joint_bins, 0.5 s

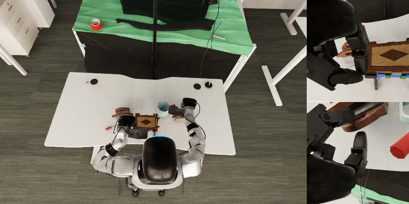R joints -42 -30 34 39 -40 22 8, 407 -191 87, 6 0 -100, 100 6 6, 24, tips 3 66 131, 2 97 125, -44 44 62. L joints -12 44 -24 -46 56 44 -57, 228 123 175, -12 -4 -99, -93 35 10, 0, tips 19 -79 125, 19 -80 127, -33 -36 59. Camera -133 37 1129, 50 -3 -87, -1 -100 2

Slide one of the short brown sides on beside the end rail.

128 127 128 126 128 129 130 0 129 135 126 129 124 127 128 128 128 128 128 128 128 128 128 128 0 128 128 128 128 128 128 128 128 128
